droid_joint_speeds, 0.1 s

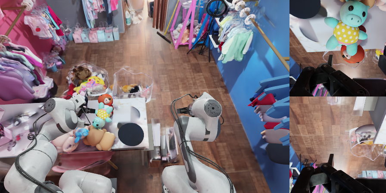R joints -4 -64 -8 -160 -4 126 -10, 345 -311 412, 48 0 -88, -1 100 0, 88. L joints -14 -35 28 -156 -6 145 27, 445 304 303, 41 -24 -88, 24 96 -15, 81. Camera -136 -31 1270, 57 -3 -82, -6 -100 0

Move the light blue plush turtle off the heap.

[0.00, 0.00, 0.00, 0.00, 0.00, 0.00, 0.00, 0.00, -0.63, 0.55, 0.61, 0.37, -0.57, 0.00, 0.71, 0.15]
